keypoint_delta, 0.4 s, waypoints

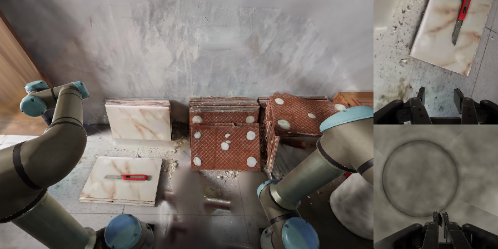R 784 785 311, -30 95 -8, -89 -31 -33, 9. L -615 712 522, 8 96 -28, 26 -29 -92, 49. Camera 930, -2 74 67, 100 3 0

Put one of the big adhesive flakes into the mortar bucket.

R477575498492497498508503504 L500500500499501504501499496
